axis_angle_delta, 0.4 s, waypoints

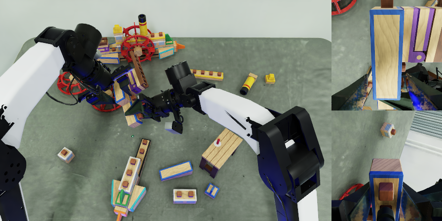R 383 91 133, -9 89 -44, -27 41 87, 31. L 417 119 170, 12 -43 -90, 26 -86 44, 49. Camera -7 -8 715, 57 0 -82, 1 -100 0

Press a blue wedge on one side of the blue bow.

right position: 0.1 -0.2 0.2; rotation: -0.48 0.33 -0.81 0.6; gripper: 0.0
left position: -3.8 7.7 8.9; rotation: -0.09 -0.94 0.34 21.7; gripper: 5.7
